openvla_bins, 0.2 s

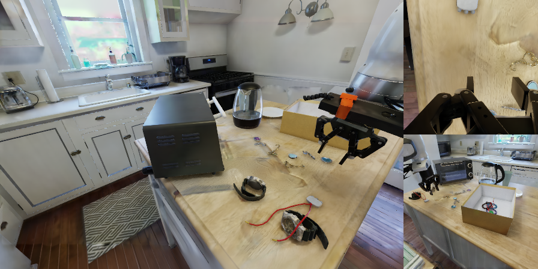R 364 57 451, -3 82 58, -60 -47 64, 50. Camera 382, -6 -88 -47

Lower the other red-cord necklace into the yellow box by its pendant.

117 138 119 127 128 129 144
